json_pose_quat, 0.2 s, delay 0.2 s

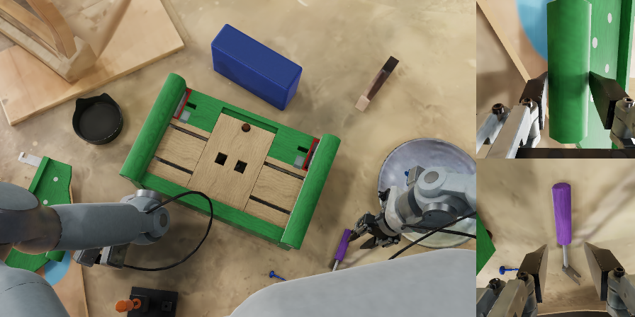R 171 -236 73, -15 37 -92, -57 -79 -23, 35. L 325 430 55, 13 74 -67, 34 60 73, 36. Camera 109 56 1221, 26 -5 -96, -20 -98 0
{"right": {"position": [0.171, -0.236, 0.073], "rotation": [0.159, -0.937, 0.283, 0.129], "gripper": 0.035}, "left": {"position": [0.325, 0.430, 0.055], "rotation": [0.013, -0.186, -0.894, -0.409], "gripper": 0.036}}

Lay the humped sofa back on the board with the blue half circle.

{"right": {"position": [0.171, -0.236, 0.074], "gripper": 0.034}, "left": {"position": [0.326, 0.429, 0.046], "rotation": [0.012, -0.185, -0.894, -0.408], "gripper": 0.022}}
